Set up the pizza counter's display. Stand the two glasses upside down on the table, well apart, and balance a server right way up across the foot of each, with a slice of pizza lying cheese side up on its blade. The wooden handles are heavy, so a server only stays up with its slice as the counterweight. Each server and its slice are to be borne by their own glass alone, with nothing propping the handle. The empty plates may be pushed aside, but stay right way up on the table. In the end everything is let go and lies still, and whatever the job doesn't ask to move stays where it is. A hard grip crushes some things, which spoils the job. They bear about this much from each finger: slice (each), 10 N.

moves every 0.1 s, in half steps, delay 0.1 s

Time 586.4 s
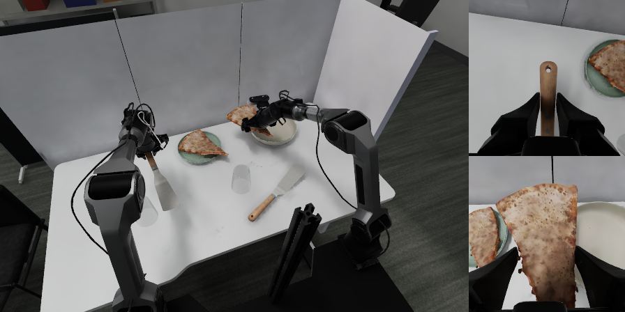C548 R510681454463577553589513543087 L423668404484595528587500549023

R453500444495488497500 L436482459503468507500
R447498435497484498500 L430488457504466508500
R447496432495484497500 L428496453504464508500
R451496433497486498500 L433504452504466508500
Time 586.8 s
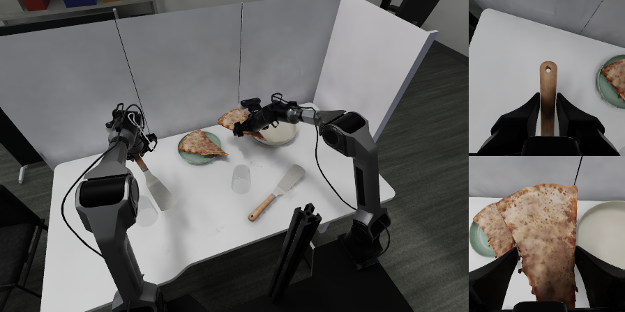C548 R501679446460577549586513550087 L414665399477593527578501563023

R452496431497486498500 L433508452507466507500
R454498430498484496500 L433508452509466508500
R457498432496484495500 L437510454509468508500
R459498429496484495500 L437512450509468508500
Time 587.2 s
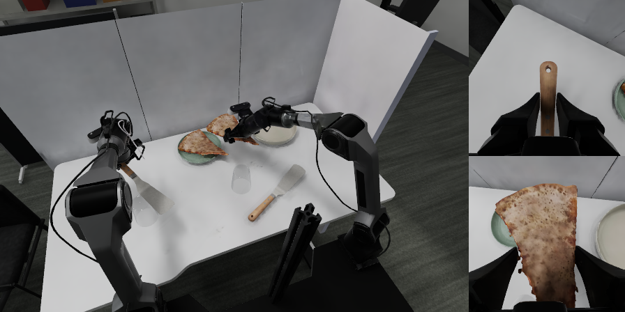C548 R492677435455577546581513557087 L403665390469592525564501577023

R460498424496486495500 L440512447509468508500
R462498428498486496500 L442512446509470508500
R464498425498486496500 L460510466507480507500
R465498423498484496500 L480506484504490505500
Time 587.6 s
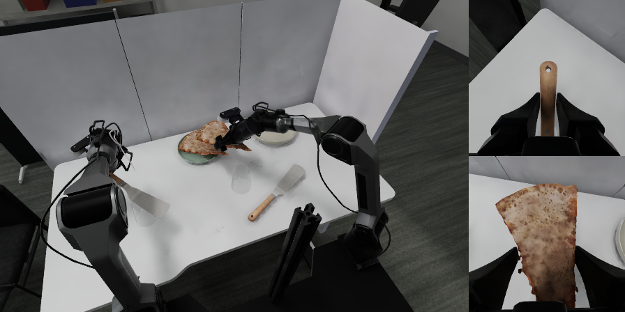C548 R484675423452577541576513564087 L394666382462590522550500587023

R469498425498486496500 L492504497
R471498422496484495500 L497504501
R473498419496484495500 L497504501
R477500424498486496500 L497504501
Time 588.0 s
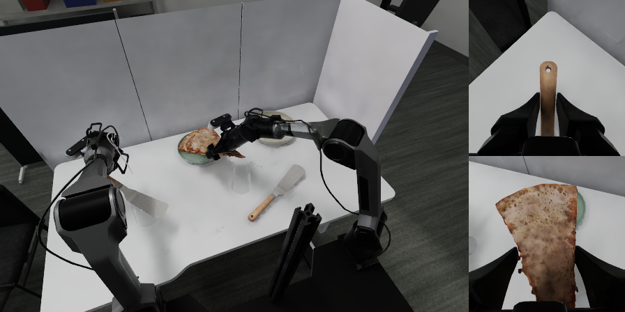C548 R477673411449578537569512571087 L392666380460589522546499589023

R478500419498486496500 L498504499
R479500418498484496500 L500504500
R481500422499484494500
R482498420499484494500
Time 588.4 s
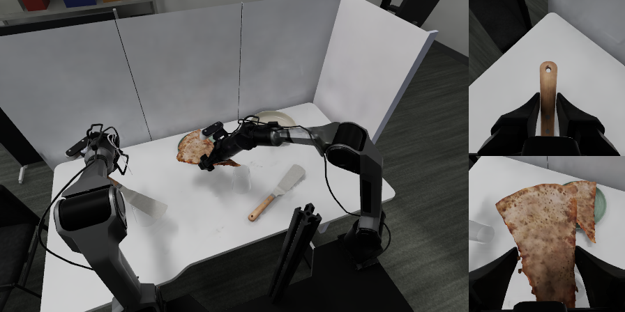C548 R472671399446578532564512576087 L391667380460589522547499588023

R483498418499484494500
R485500422499486494500
R479500425499486494500
R470500426499486494500
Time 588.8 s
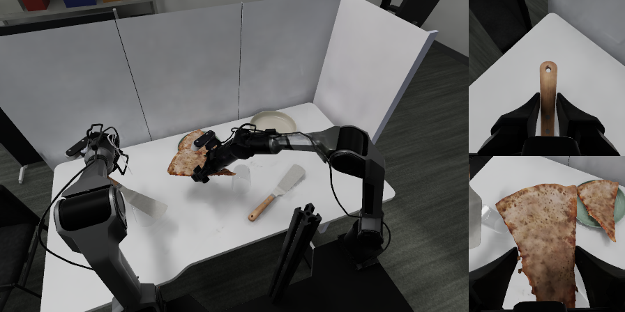C548 R467669384443578527555512583087 L391667380459589522547499589023

R471500436499486494500
R458502440499488494500
R452508443500488493500
R451510445498488492500
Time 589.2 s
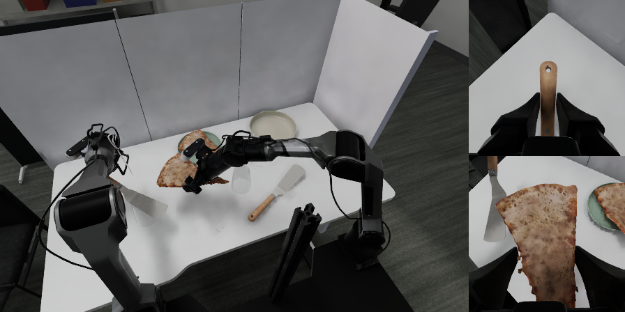C548 R460667373442578522548511587087 L391667380459589522547499588023

R449512443498488492500
R451512445500488493500
R453512444500490493500
R469514460500494493500
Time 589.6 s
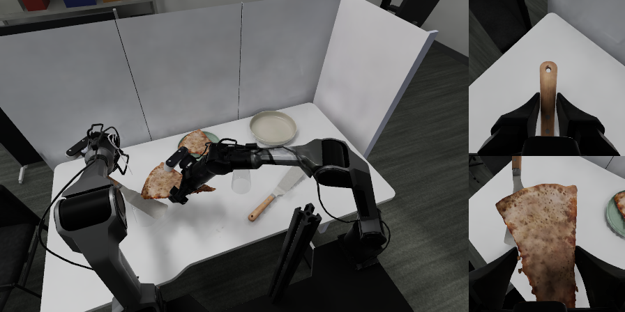C548 R452666365442579519543511590087 L391667380459589522547499588023

R476514467500494493500
R482516473500496493500
R484514474499496494500
R486514474499496494500
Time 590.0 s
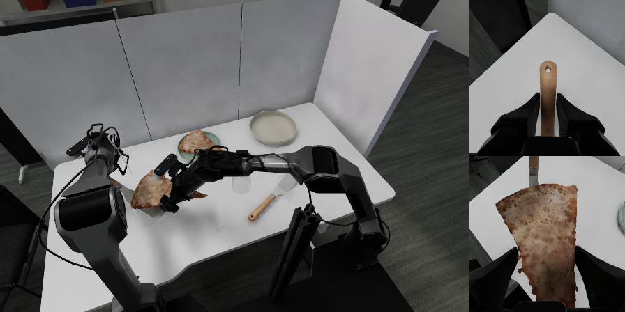C548 R446667357442580516539510592087 L391667380459589522547499588023

R489514478499496494500
R491514482499496494500
R493514486
R493514486
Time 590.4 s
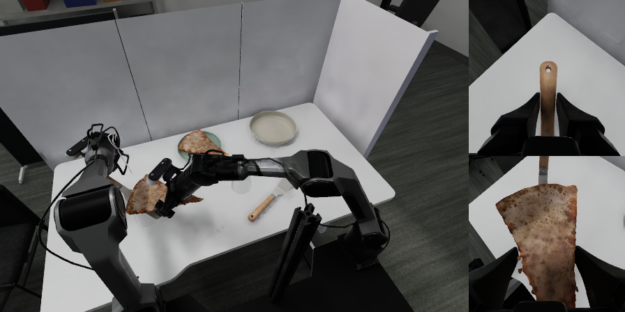C548 R443667354442580515537510592087 L391667380459589522547499588023

R494514484
R496514485499498494500
R498514492
R502514497
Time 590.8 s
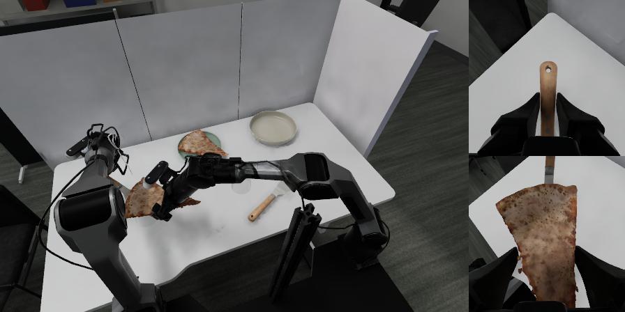C548 R442667351442580514536509593087 L391667380459589522547499588023

R503514499
R503514499
R503514499
R503512499
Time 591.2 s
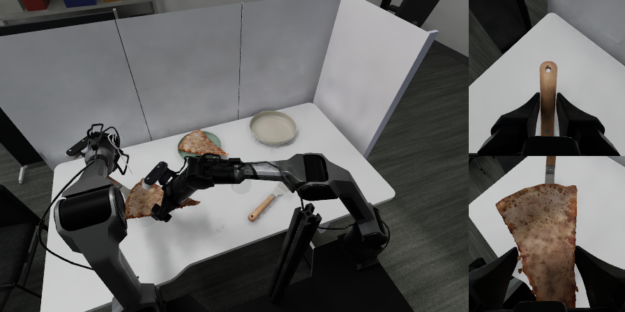C548 R442667351443581514536509593087 L391667380459589522547499588023

R503506499
hold
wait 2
R503516499 L502510501
R504530501 L505518503500502500500
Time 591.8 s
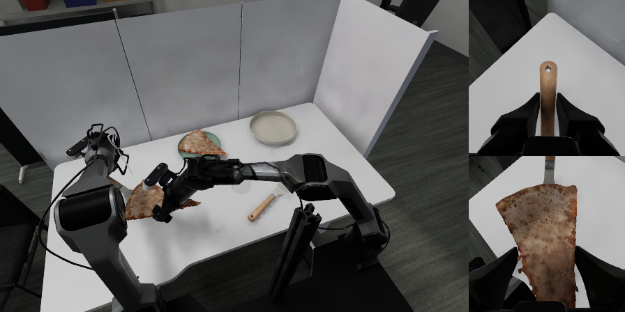C548 R442669351444582514536509593087 L392667380459589522547499588023

R503528499 L505518503
R498524499502500504500 L503518502
R497520498501500506500 L502516501
R497522498501500506500 L502516501
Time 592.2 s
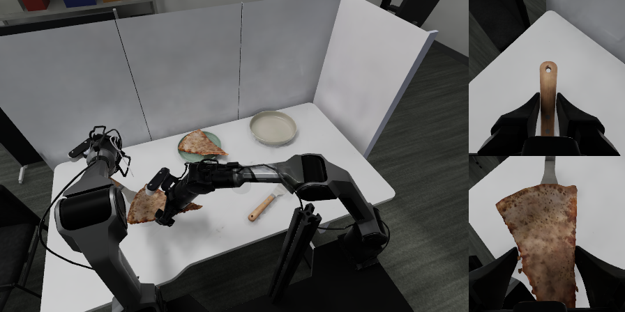C548 R443674351445582514536509593087 L392669381460589523548499588023

R497512498 L502512501
R496506499 L499508502
R496508499 L499506502
R497512501 L499504502
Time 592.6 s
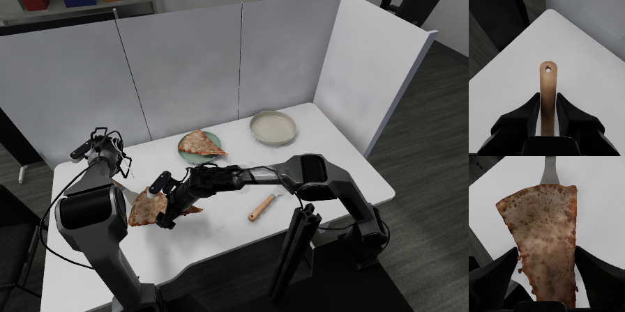C548 R443677350444582514536509593087 L393670381460589523548499588023

R498516499 L500504500
R498518499
R497512501
R496508499
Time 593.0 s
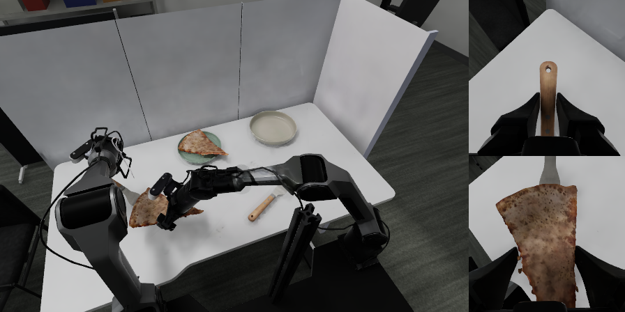C548 R443678350444582514536509593087 L392670381460589523547499588023

R497506501
R497504501
R497504501
R497504501502498504514
R498504499501498503514
